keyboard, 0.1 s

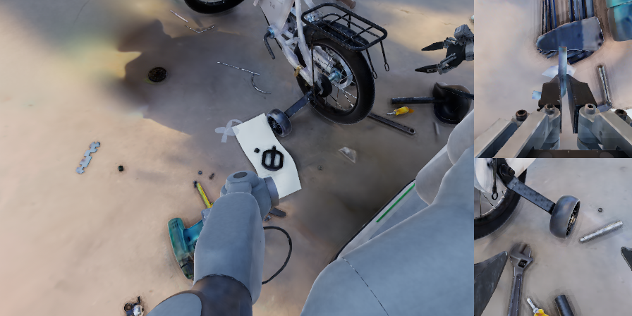R 589 739 733, -71 61 36, 46 2 89, 101. L 16 837 190, 0 100 0, -26 0 96, 7. Camera 956, 0 89 45, 100 0 0

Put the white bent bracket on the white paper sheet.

L> d3 w8 x7
